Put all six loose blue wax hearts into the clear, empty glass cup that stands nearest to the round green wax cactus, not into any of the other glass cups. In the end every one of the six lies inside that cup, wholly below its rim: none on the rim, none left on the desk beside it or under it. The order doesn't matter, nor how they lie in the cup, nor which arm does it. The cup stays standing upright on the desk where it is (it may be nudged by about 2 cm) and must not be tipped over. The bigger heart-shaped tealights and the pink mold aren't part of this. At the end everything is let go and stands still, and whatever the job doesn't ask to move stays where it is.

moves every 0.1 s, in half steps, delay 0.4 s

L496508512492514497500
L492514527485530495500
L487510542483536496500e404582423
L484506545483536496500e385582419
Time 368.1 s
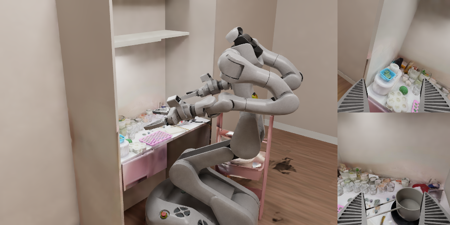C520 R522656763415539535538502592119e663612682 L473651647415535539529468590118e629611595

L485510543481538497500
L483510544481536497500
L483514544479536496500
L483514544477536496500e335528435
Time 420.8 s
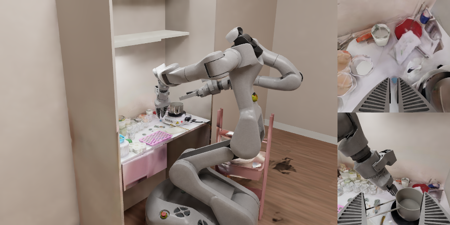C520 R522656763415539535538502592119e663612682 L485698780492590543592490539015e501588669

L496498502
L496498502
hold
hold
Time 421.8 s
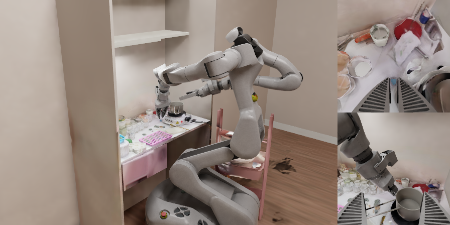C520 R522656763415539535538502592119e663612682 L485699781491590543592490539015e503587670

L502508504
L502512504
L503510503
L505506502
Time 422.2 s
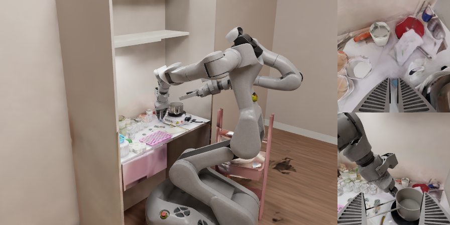C520 R522656763415539535538502592119e663612682 L484701782491590543592491539016e506587673

L505506502e514494514
L504506500e513496510
L504500500
L506500500
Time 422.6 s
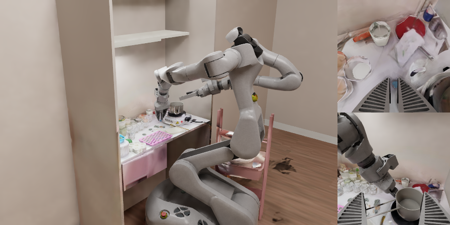C520 R522656763415539535538502592119e663612682 L484703783491590543592491539016e507587674

L506500498
L506502498
L506502498
L506500500
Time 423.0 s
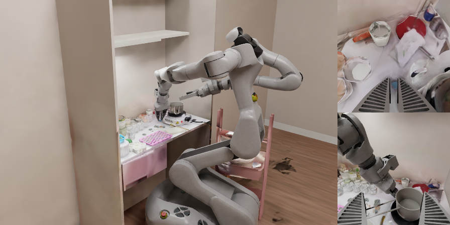C520 R522656763415539535538502592119e663612682 L484703783491590543592491539016e509586675

L506500498
L504502498
L504502498
hold
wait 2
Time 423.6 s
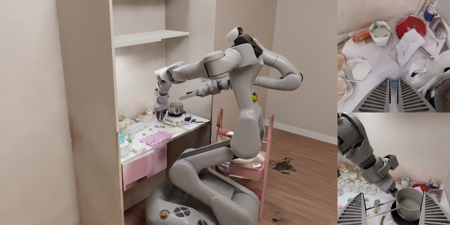C520 R522656763415539535538502592119e663612682 L484703783491590543592491539016e509586675

L502502499500502500492e507496506
L502502499500502500492e507496506
L500500500498500501495
hold
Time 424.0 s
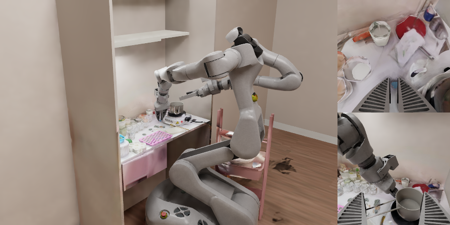C520 R522656763415539535538502592119e663612682 L484703783491590543592491539016e509586675

Le499506498
Le493506494
L500506496
L495502498
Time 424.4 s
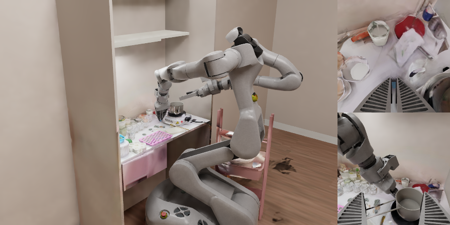C520 R522656763415539535538502592119e663612682 L484703783491590543592490538009e510585676

L497502497
L497502497
L497502497
L497502497
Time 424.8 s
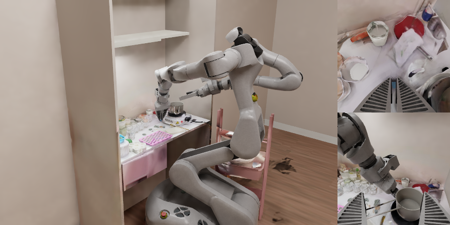C520 R522656763415539535538502592119e663612682 L485703783492590543592490538009e510586676

L497502497
L497502497
L497502497
L495492493
L494482490
L490466480
L485452474
L467442457
L454438445
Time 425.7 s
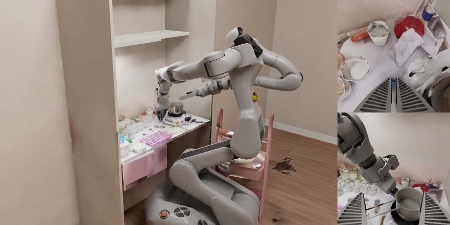C520 R522656763415539535538502592119e663612682 L485703782491590543592491538009e508586674

L443454439
L441470440
L444478447
L444484447
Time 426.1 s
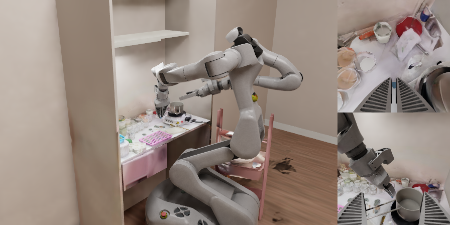C520 R522656763415539535538502592119e663612682 L484695775493591542592490538009e497586664

L441488444
L441490444
L439488445
L435488442
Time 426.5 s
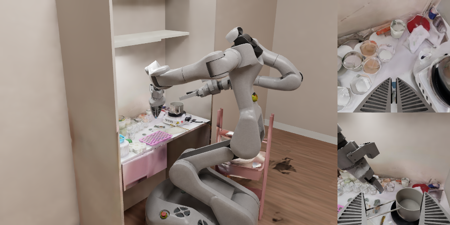C520 R522656763415539535538502592119e663612682 L477691765493591542592490538009e489587652

L434488443
L434488443
L434486443
L432486444502498506500
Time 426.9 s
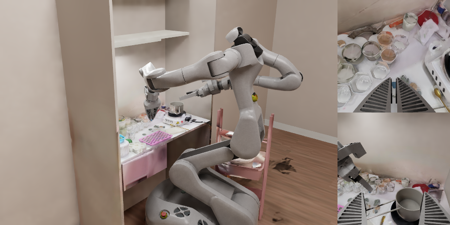C520 R522656763415539535538502592119e663612682 L469691751494591542592489538009e484587640

L429484442502498506500
L428484441502498506500
L431484442502498506500
L434488443503498507500
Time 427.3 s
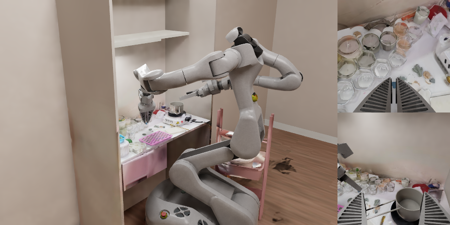C520 R522656763415539535538502592119e663612682 L462691739494591542592488538009e481586629

L437490450501498508500
L443490461500498506500e499480472
L448486474503498507500e498480479
L445480481504498509500
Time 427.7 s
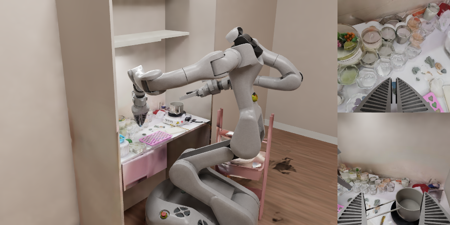C520 R522656763415539535538502592119e663612682 L454691727495590542592488537009e480584619

L455478495503498507500
L462486498503498507500
L464492495503498507500
L463494494503498507500
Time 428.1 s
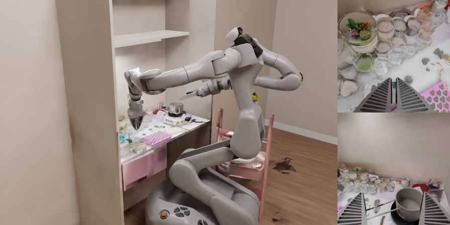C520 R522656763415539535538502592119e663612682 L449692718495591542592488538009e480581614

L466494496502500506500
L467494494500500506500
L467496492501498508500
L463498489501498508500
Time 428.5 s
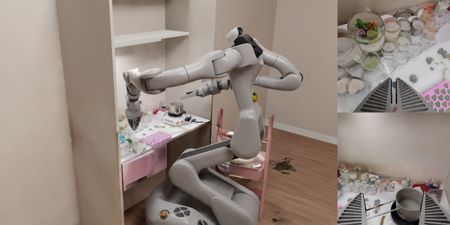C520 R522656763415539535538502592119e663612682 L447692716494590542592488538009e480581612

L466498490499498507500e499494498
L471498492499498507500
L471496492499498507500
L472496494499500507500
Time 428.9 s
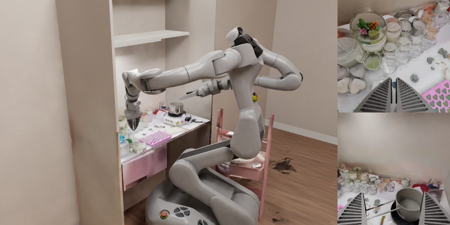C520 R522656763415539535538502592119e663612682 L446692716495590543592487538009e480580611

L475498497499500507500
L475496497499500507500
L474496495499498507500
L474496495499498507500
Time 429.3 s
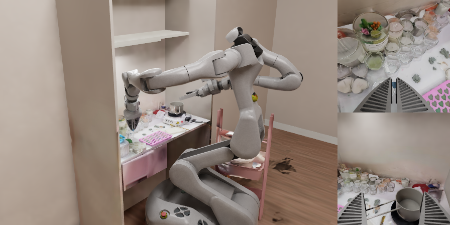C520 R522656763415539535538502592119e663612682 L445692715494590544592488538009e480580611

L475496497500498506500
L475496497
L475496497
L477496496
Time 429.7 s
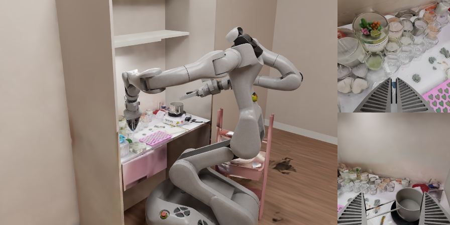C520 R522656763415539535538502592119e663612682 L445692715494590543592488538009e480580611

L477496496
L477496496
L477496496
L471494497
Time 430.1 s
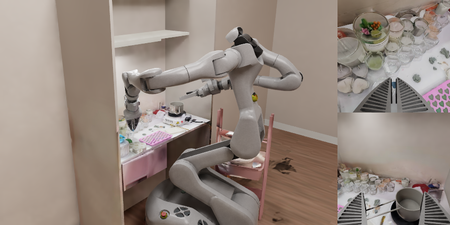C520 R522656763415539535538502592119e663612682 L445692715494590544592488538009e480580610

L466494496
L462492496498500505500
L459492495499500507500
L461492494499500507500
L466492496499498507500
L469492498499498507500
L473492498499498507500
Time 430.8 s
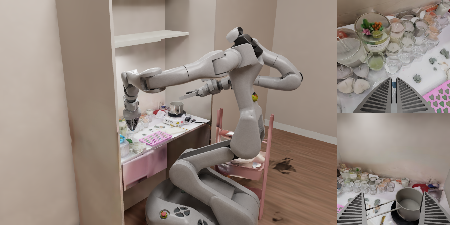C520 R522656763415539535538502592119e663612682 L444692715495590544592487538009e480579611

L475492497499500507500
L475492497499500507500
L475492497500500506500
L476492499500500506500
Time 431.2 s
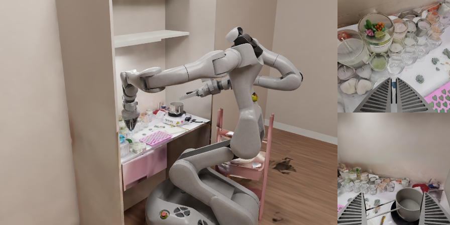C520 R522656763415539535538502592119e663612682 L442692715494590543592488538009e480579612

L485494500
L484494502
L490494502
L494496500
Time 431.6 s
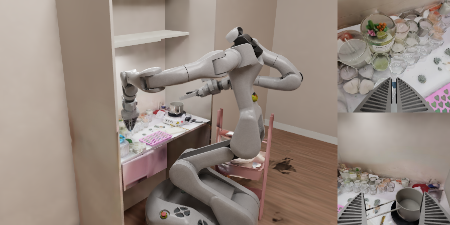C520 R522656763415539535538502592119e663612682 L441692714493590543592489538009e480579612

L496498502
hold
hold
hold
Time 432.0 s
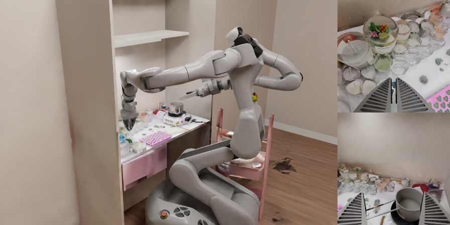C520 R522656763415539535538502592119e663612682 L439692714492590543592490538009e480579612

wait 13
L494500496
L491500493
L490500491
L488500492
L488500492
L491500495
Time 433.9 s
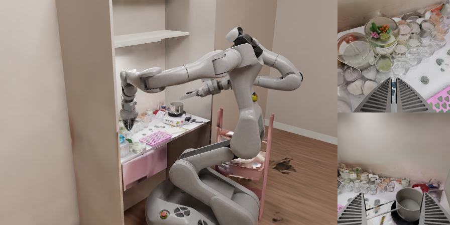C520 R522656763415539535538502592119e663612682 L439692714492590543592490538008e480579611

L494500496
L495500498
L496498500
L497498499
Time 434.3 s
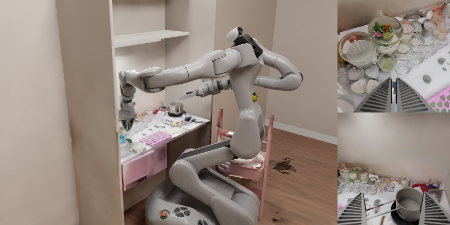C520 R522656763415539535538502592119e663612682 L437692713492590543592490538008e480579611

hold
hold
hold
hold
